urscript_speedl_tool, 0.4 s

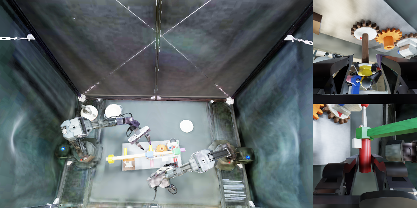R 142 1158 156, 69 51 52, 58 -81 4, 19. L -43 1146 265, 45 71 -54, 77 1 64, 43. Camera 1256, 2 90 45, 100 -2 0

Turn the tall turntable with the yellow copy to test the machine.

speedl(in_tool([-0.026, -0.047, -0.017, 0.15, -0.09, 0.14]), a=5) # right
rq_move(255) # right
speedl(in_tool([-0.003, -0.001, -0.002, 0.00, -0.01, 0.01]), a=5) # left
rq_move(71) # left
